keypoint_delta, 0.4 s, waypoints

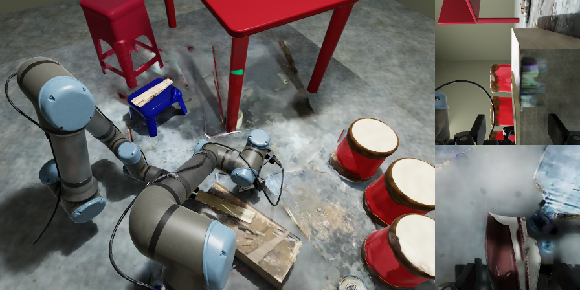R 133 1014 543, 0 100 1, 60 0 -80, 88. L -76 935 449, 91 0 -42, 0 100 -1, 68. Camera 1034, 0 81 59, 100 0 0

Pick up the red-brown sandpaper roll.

R500504501499499499499499499 L500500500500496500500505500
